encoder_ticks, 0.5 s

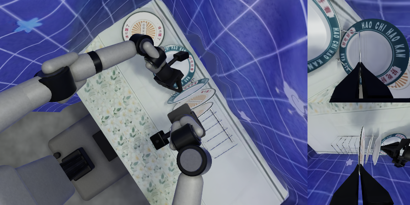R joints -72 36 -64 -90 -37 -40 -75, 497 -88 260, 25 -13 -96, 7 99 -12, 3. L joints -47 4 -29 -28 95 61 -1, 549 19 105, 19 -75 -63, 27 -58 77, 2. Camera 418 -5 996, 3 4 -100, 83 -56 0
1231,2461,1323,1021,1622,1594,1195,3,1511,2089,1713,1732,3130,2741,2032,2

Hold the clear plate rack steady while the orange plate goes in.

1265,2394,1339,1100,1562,1577,1205,0,1511,2089,1713,1732,3130,2741,2032,0
